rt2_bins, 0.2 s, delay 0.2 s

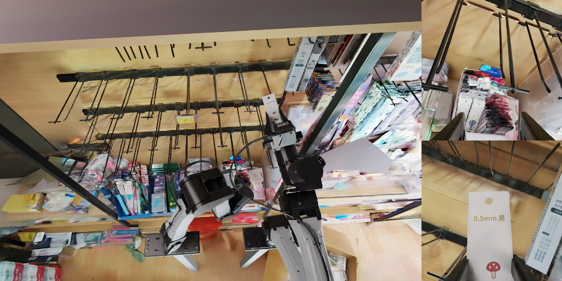R 236 -156 951, 92 17 35, 3 -93 37, 33. L 260 -65 488, 89 -11 -44, 5 -94 34, 43. Camera -159 31 1420, 56 -1 -83, -6 -100 -2

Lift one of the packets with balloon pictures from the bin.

0 129 122 137 142 125 128 181 129 125 109 135 128 128 147
